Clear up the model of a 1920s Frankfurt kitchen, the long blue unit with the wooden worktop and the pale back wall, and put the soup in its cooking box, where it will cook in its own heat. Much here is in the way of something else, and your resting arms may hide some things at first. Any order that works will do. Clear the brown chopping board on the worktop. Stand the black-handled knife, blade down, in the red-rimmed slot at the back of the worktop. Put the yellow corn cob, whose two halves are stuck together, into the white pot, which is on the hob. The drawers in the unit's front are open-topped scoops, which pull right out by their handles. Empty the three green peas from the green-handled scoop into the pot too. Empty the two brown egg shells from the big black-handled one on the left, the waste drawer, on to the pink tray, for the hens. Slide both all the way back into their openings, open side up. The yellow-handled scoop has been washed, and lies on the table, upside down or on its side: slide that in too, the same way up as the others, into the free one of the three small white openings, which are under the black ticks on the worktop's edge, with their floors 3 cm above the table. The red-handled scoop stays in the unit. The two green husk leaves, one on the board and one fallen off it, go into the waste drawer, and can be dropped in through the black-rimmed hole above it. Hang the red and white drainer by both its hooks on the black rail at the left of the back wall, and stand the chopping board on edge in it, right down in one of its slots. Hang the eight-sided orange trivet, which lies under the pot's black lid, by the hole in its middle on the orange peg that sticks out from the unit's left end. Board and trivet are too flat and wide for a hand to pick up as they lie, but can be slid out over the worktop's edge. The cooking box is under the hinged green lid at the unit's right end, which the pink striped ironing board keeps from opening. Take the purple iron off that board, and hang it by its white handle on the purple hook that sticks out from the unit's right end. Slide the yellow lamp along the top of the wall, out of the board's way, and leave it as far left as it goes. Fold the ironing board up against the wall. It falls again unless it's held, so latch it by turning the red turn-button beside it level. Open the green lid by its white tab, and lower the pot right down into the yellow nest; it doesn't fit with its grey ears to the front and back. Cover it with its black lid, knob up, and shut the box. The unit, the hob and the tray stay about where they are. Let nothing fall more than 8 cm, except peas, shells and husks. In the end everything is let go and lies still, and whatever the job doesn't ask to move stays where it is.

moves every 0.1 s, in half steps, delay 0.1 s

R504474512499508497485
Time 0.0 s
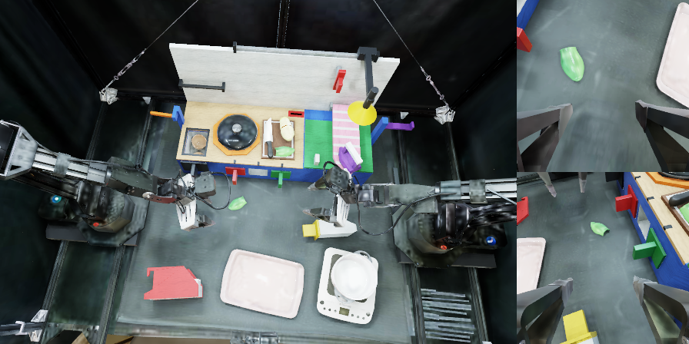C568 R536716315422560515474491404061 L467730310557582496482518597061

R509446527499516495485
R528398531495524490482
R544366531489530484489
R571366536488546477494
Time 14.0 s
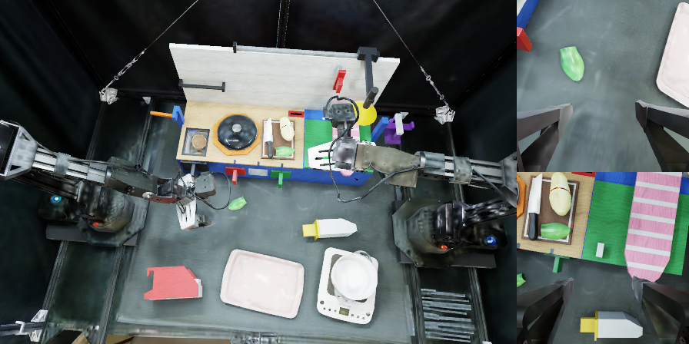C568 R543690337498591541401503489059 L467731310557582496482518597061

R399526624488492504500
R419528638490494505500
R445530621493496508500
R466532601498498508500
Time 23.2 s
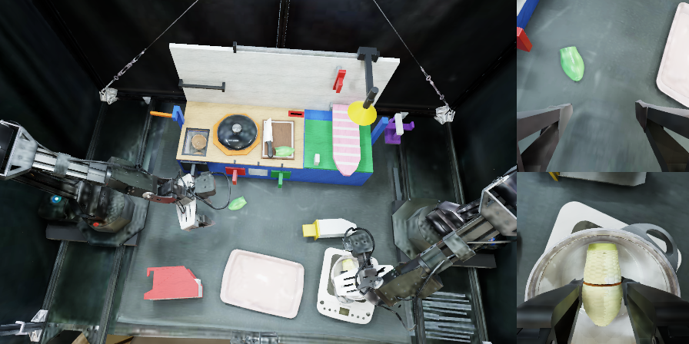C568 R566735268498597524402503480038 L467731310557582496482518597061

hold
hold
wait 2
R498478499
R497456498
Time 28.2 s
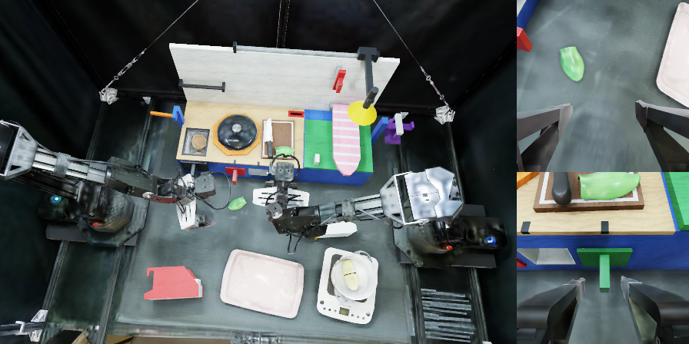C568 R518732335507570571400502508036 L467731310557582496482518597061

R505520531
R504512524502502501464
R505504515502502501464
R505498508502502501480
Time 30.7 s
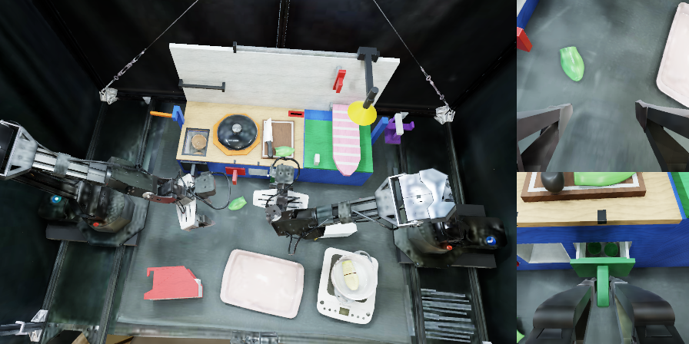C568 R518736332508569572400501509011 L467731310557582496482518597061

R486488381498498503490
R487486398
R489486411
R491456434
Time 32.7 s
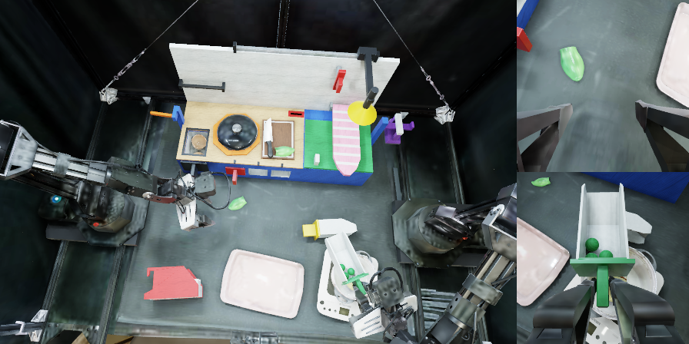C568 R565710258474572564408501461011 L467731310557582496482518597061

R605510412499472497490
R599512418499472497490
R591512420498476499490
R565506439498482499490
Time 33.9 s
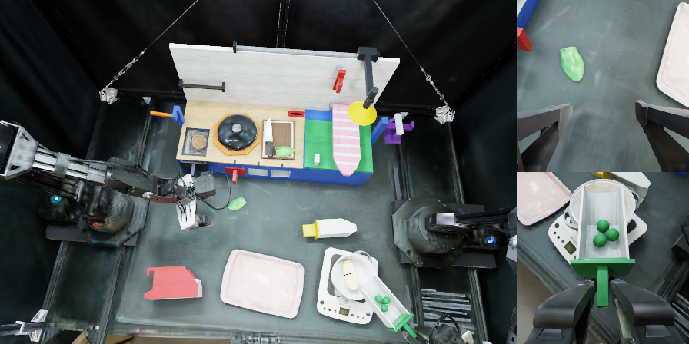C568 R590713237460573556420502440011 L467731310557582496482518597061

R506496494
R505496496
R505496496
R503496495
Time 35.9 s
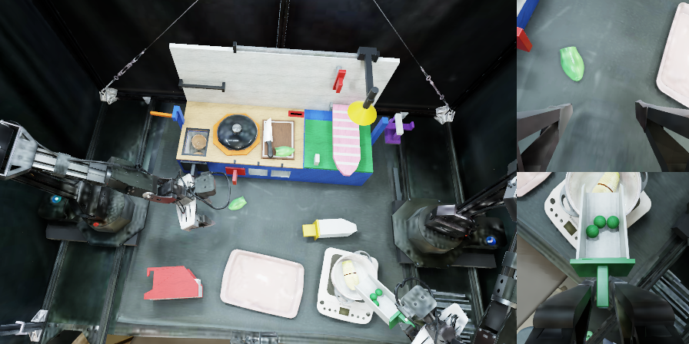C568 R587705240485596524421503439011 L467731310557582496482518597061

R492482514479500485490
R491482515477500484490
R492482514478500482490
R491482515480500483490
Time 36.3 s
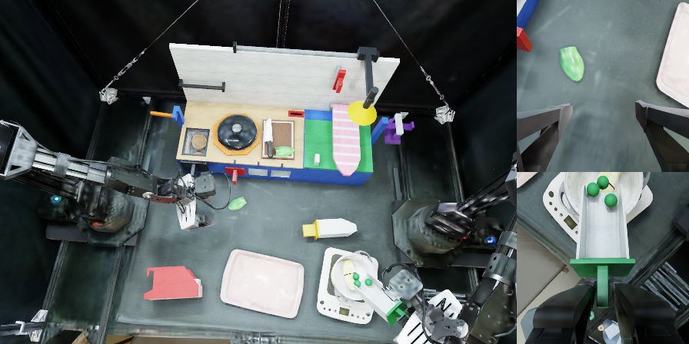C568 R585701243495599511421503439011 L467731310557582496482518597061

R492484514480500483490
R490482513478500482490
R491484511481502486490
R492484509482502487490
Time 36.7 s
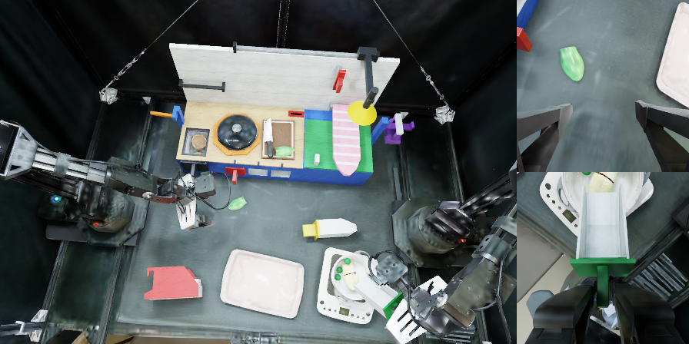C568 R583698245505600499421503439011 L467731310557582496482518597061

R498490503489500491490
R500494500494498494490
R502496497
R500496496
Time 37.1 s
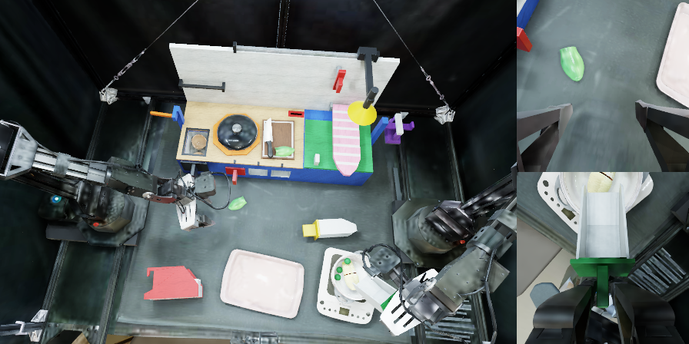C568 R582697247510599493421504439011 L467731310557582496482518597061

R499496497
R500496496
R498496496
R498496496
R498496496
R498496496
R499496495
R499496497
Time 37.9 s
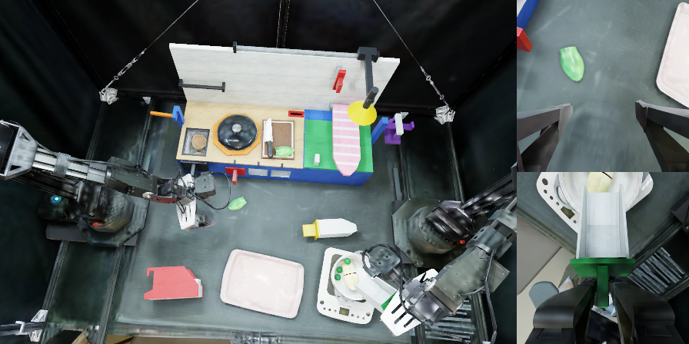C568 R582697247510599493421504439011 L467731310557582496482518597061

R498496496
R498496496
R497496498
R498496496
R498496496
R502504489510500511490
R506512483521500520490
R518520471535498531490
R523528467547496538490
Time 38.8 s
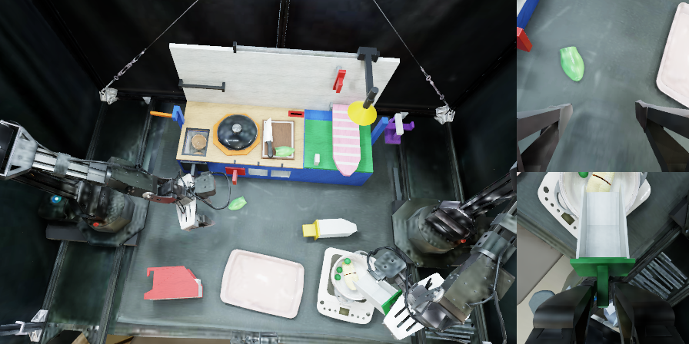C568 R583699246503600502420504441011 L467731310557582496482518597061

R525530463553494544490
R523530462556494546490
R517528468558496547490
R512526472558498547490
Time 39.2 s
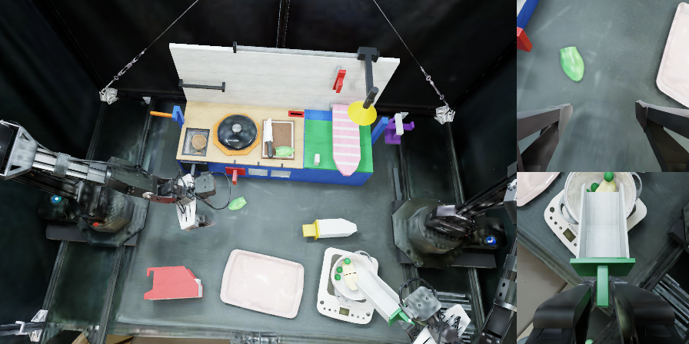C568 R587705240479592534419503441011 L467731310557582496482518597061

R470516519546510535490
R428504561533522527490
R390492597518532516490
R380492617512536507490
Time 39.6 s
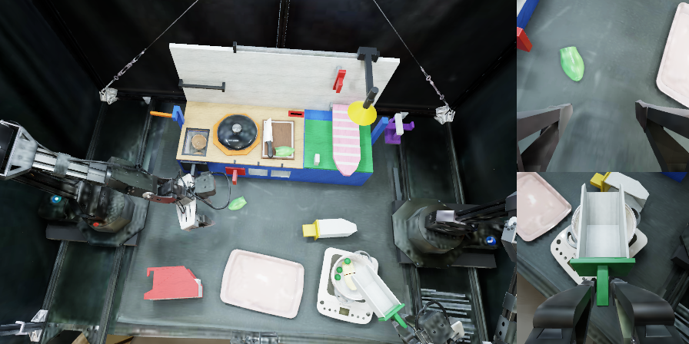C568 R580708244466575557415501447011 L467731310557582496482518597061

R381488619507534504490
R385486620507532504490
R386486618505532503490
R385490615505532503490
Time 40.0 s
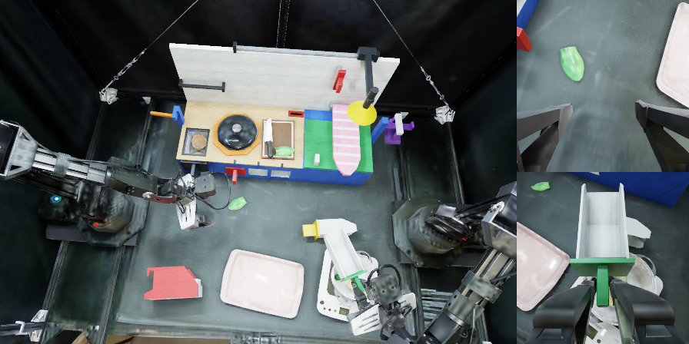C568 R562708262476571566407502464011 L467731310557582496482518597061

R381502610504532505490
R381516608504532505490
R387540605502530504490
R391556602502528504490
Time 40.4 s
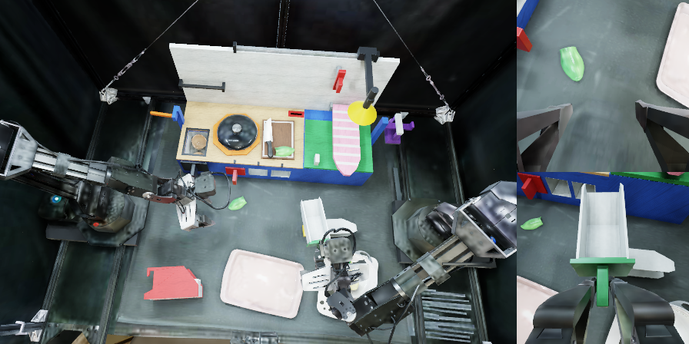C568 R539710284492570571401502487011 L467731310557582496482518597061

R398572595502526504490
R401582590501524503490
R422576574501520503490
R439568561501516503490
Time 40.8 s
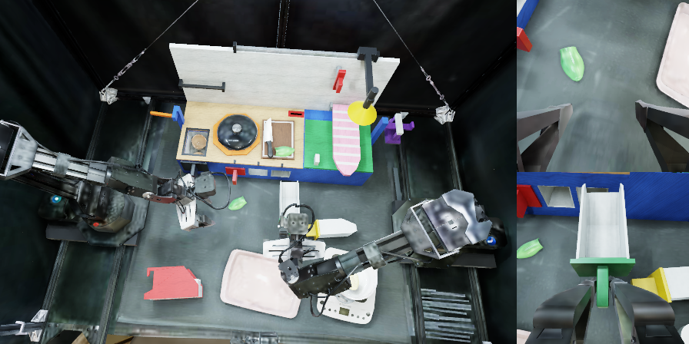C568 R522724301504569572400502503011 L467731310557582496482518597061

R465548538502508504490
R483532520
R491512506
R495498504
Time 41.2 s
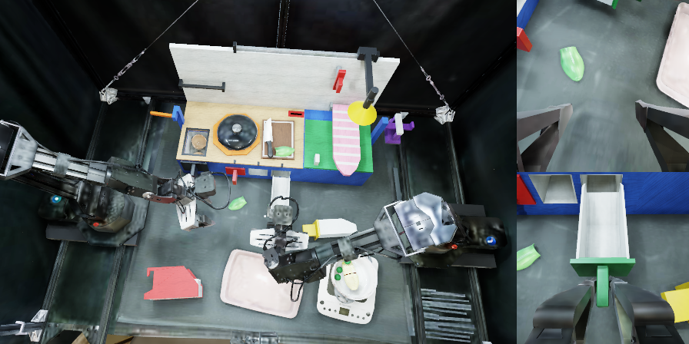C568 R517734307508569572400502508011 L467731310557582496482518597061

R498492503
R500492504
R500492504
R500492504
R500490504
R500492504
R501494503
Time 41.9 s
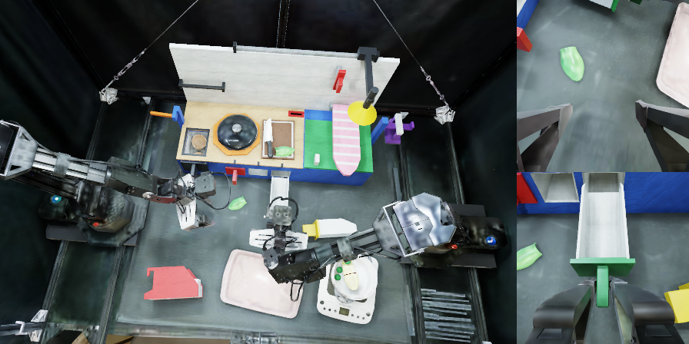C568 R516735307507569572400502508011 L467731310557582496482518597061

R501494503
R502496501
R502494501
R502494501
R502496501
R502494501
R502496501
R502496501
R502496501
R502494501
R501496505
R503498511
R503498523
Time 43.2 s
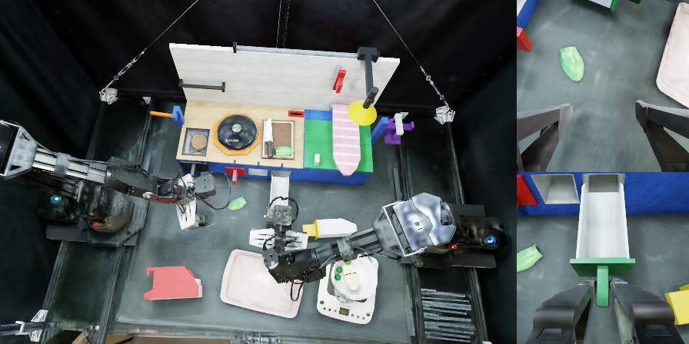C568 R516735308507569572400501508011 L467731310557582496482518597061

R504498533
R503492542
R502488546
R503486553
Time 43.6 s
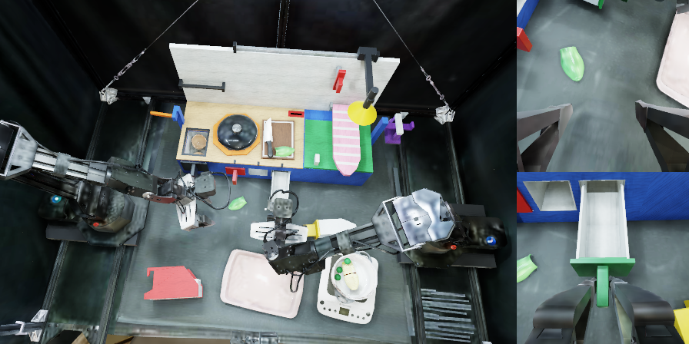C568 R517736313507569572400501509011 L467731310557582496482518597061

R504488559
R504488554
R502488546
R503488537499498502516
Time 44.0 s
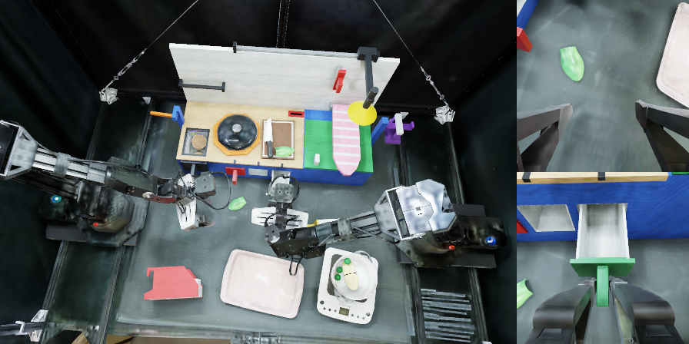C568 R517736323507569572400501509011 L467731310557582496482518597061

R503488534499498502516
R503488542499500502512
R504484551
R505484564
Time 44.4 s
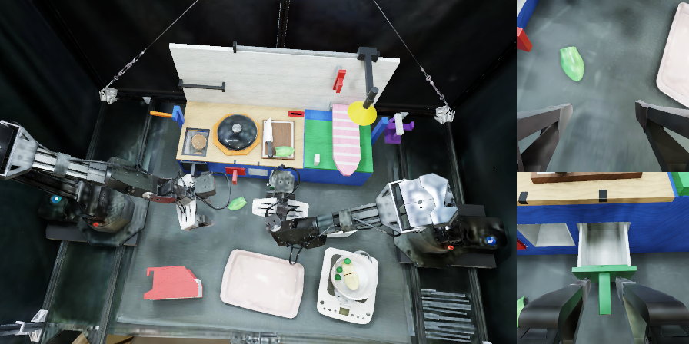C568 R517735329507569572400500509025 L467731310557582496482518597061

R506486567
R504490554
R505490543
R503490530
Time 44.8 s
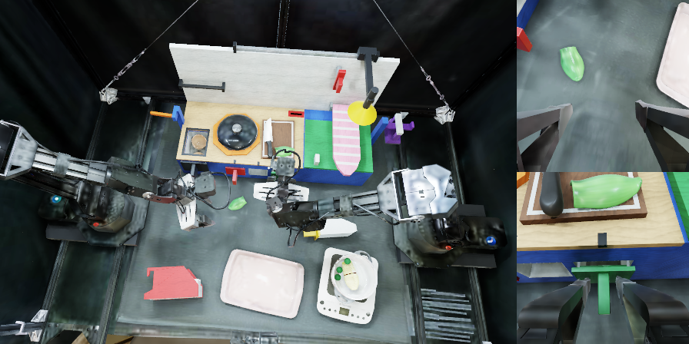C568 R518734340507569572400500510025 L467731310557582496482518597061

R502492527
R503492525
R504490524
R506478506
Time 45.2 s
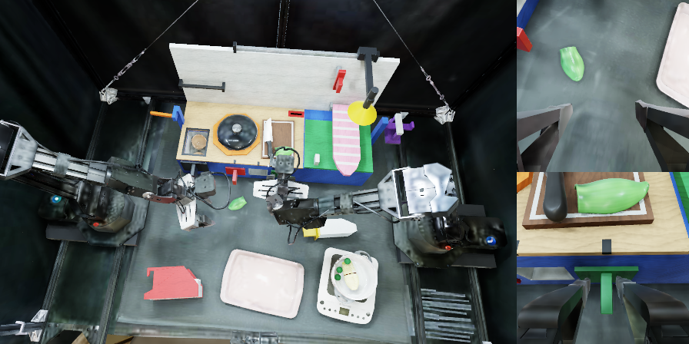C568 R517734341506570571400500508025 L467731310557582496482518597061

R502466485
R498450457
R489440430501498503500
R484446427500494504500
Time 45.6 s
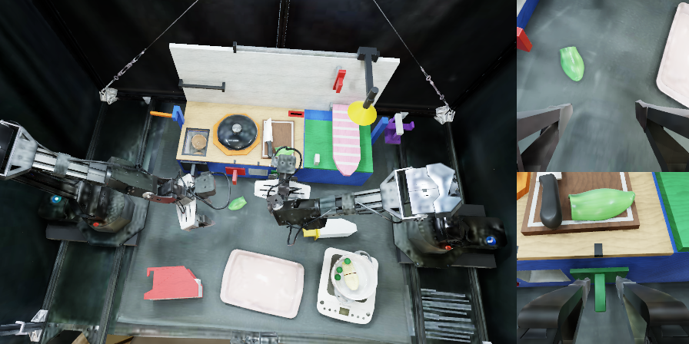C568 R519731338509569572401502511025 L467731310557582496482518597061

R486458438500496504500
R489470465
R492478483
R490484489
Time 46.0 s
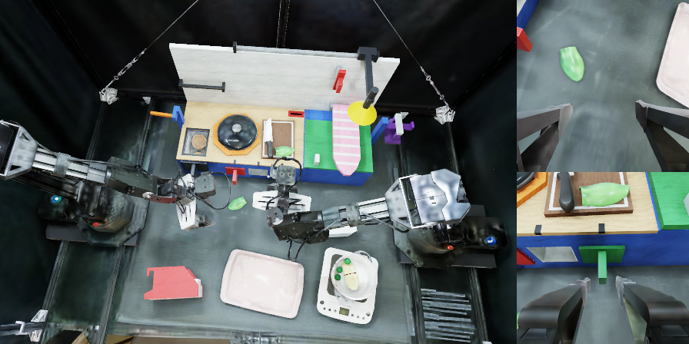C568 R518726330508568573400501509025 L467731310557582496482518597061

R492484490
R492486490
R492486490
R492486490
R492486490
R492486490
R492486490
R490486489
R492486490
R492486490
R516474489496496502500 L498500503501496498500
R540460489496494500500 L497498505503492499500
R582446496492488498500 L494498506505488499500
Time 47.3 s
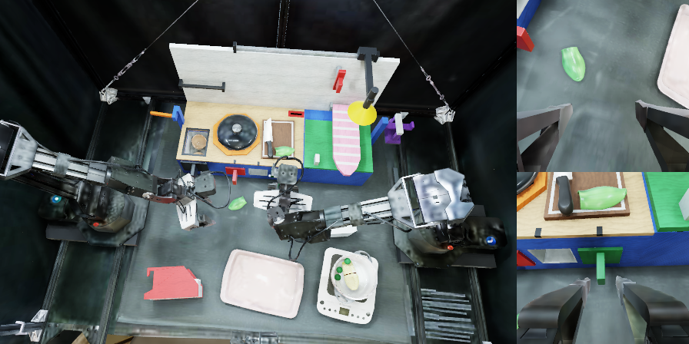C568 R520724330507569572400501509025 L467730310557582497480518596061

R614442501489484498500 L490498505507490500500
R629438508488484500500 L488498509512490500494
R634440514487484499500 L486500512513488498494
R635444517488486497500 L484498514515484498493
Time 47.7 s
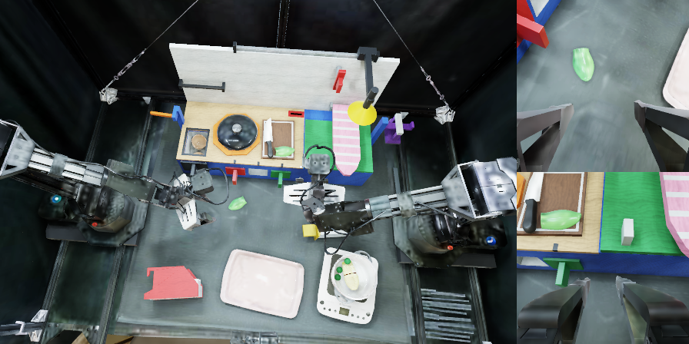C568 R539713331501573568400501501025 L466729311558581505468517593057

R632446517489486495500 L482498517517480499500
R630450514489486495500 L478494524520470498492
R627452514489486495500 L474492531523458497494
R632452515489486495500 L468488541528444496488
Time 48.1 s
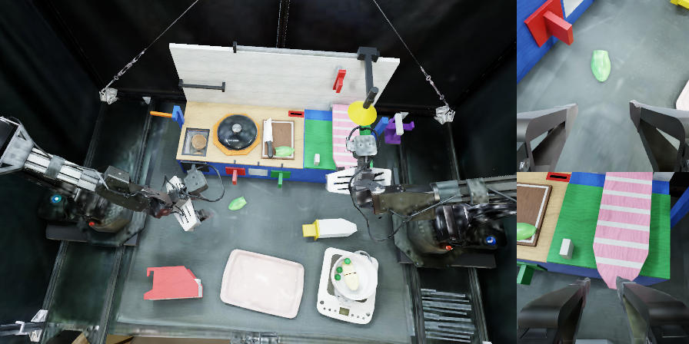C568 R562701334496578563400502491025 L464729313557579522451512586049

R632452515487486494500 L464484548533432496491
R630454514487488494500 L464480551535424496490
R629454515487488494500 L466476552535422493494
R609462513489490495500 L463476553534422495500
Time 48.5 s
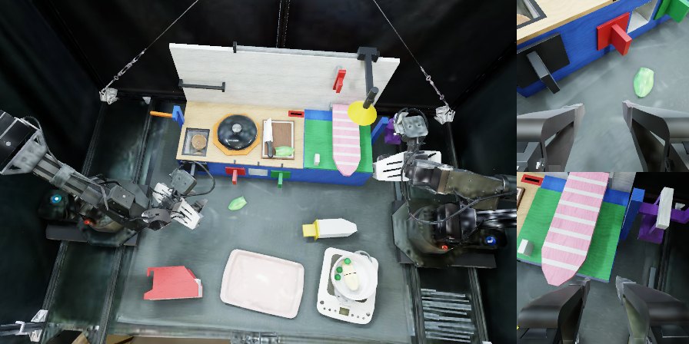C568 R586690337491582557402502481025 L458727320541572556419501558035

R591470508488492497500 L461476549532422494500
R565474505489492498500 L465488554528432496500
R550472507493496500500 L470498557523446497500
R532478505495496501500 L479510553514466499500
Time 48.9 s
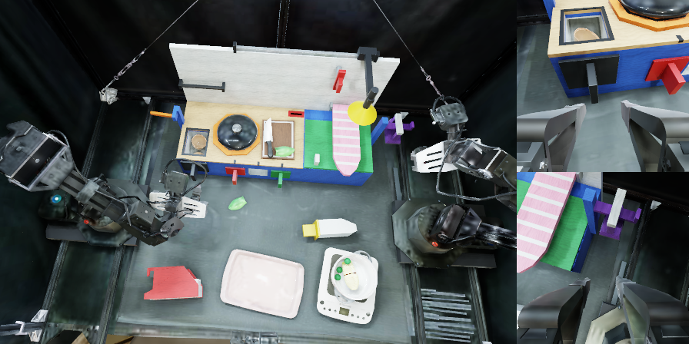C568 R603685338490585551403504476025 L453725328514559579402498518034

R522480506495496501500 L489512545509484501500
R504486505496496502500 L495508527504494500500
R494490506 L494502517
R486494503498494503500 L493500512
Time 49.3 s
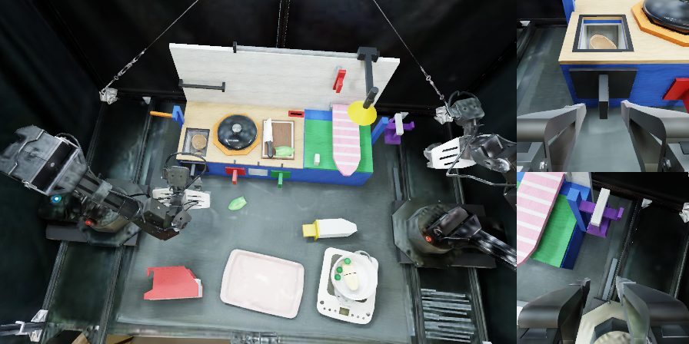C568 R609682338490586549403503476025 L453727333505557582400499507034

R487494506 L491500511
R489496507 L491500511
R487496506 L491498511
R487496506 L491498511
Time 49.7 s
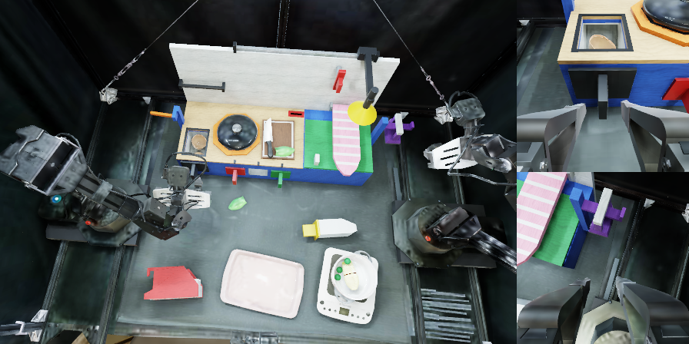C568 R609682338489586549403502475025 L453728333506557582400499508034

R489496507 L491498511
R487496506 L491498511
R487496506 L489498510
R487496506 L491498511
R487496506 L491498511
R487496506 L489498510
R490498505 L491498511
R493500503 L492498509
R495500501 L491498511
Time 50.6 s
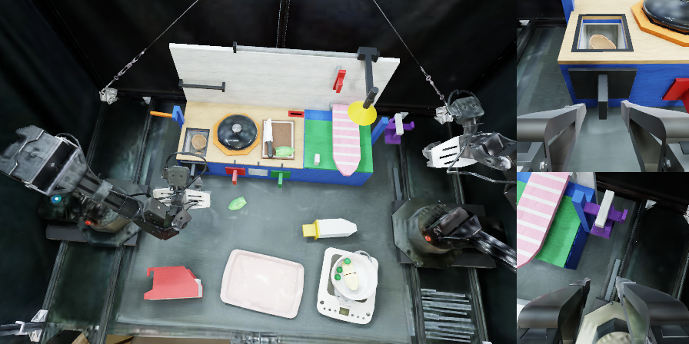C568 R608682339488586549403501474025 L453728333506557582400499507034

R496500502 L491498511
R496500502 L491498511
R496500502 L489498510
L489500510
L492498509
L494502517
L496508526
L497514536504498500500
L495518539
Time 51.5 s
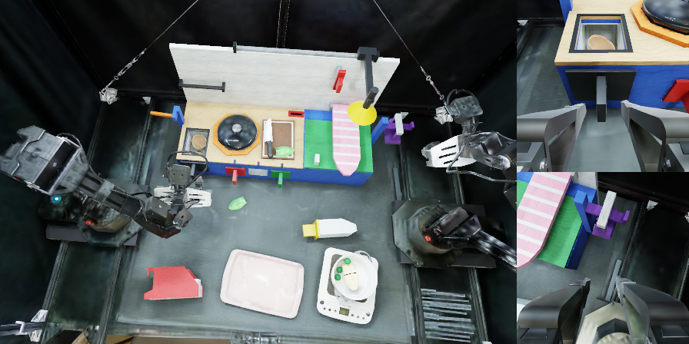C568 R607682339488586549404501474025 L454728335506557582400499508034

L492520540
L493518538
L491510527503498502466
L490504517503500502466
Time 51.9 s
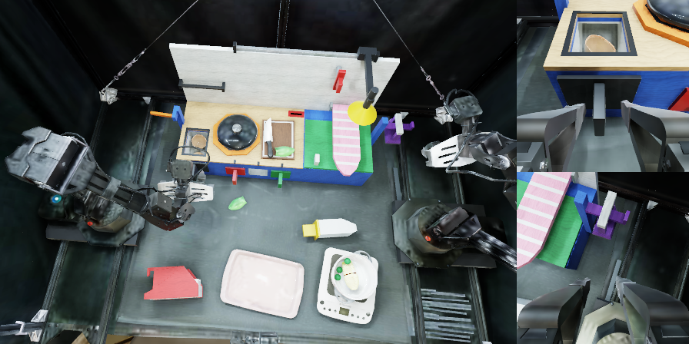C568 R607682339488587549404501473025 L454732340506557582400500507027

L489502510503500502480
L494500510503500502490
L495500509503500502490
L492500509503500502489
L495500509
L495500509
L495500509
L495500509
L495500509
L495500509
L492500509
L495500509
L495500509
L495500509
L494500510
L492500509
L492500509
L493500484
L493500458
